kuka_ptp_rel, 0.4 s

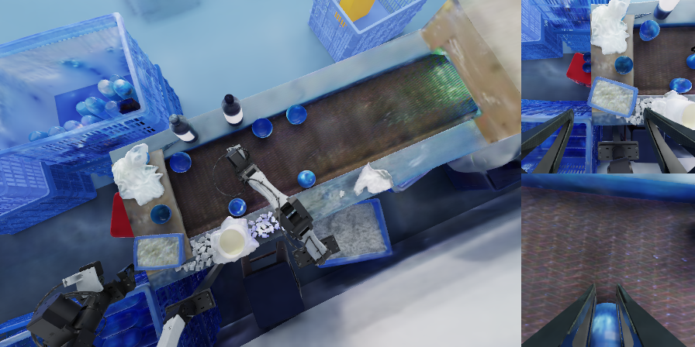R joints 19 135 100 -27 7 11, 533 -144 29, 49 4 -87, 11 -99 2, 28. L joints 12 76 99 -84 6 11, 272 351 337, 49 1 -87, -1 -100 -1, 95. Camera 293 -151 1026, 14 -6 -99, -38 -92 0

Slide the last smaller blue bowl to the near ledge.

R: PTP_REL {A1 0.54, A2 -6.24, A3 -8.12, A4 -4.13, A5 -0.91, A6 1.49}
R: GRIP(27.8)
L: GRIP(95.7)
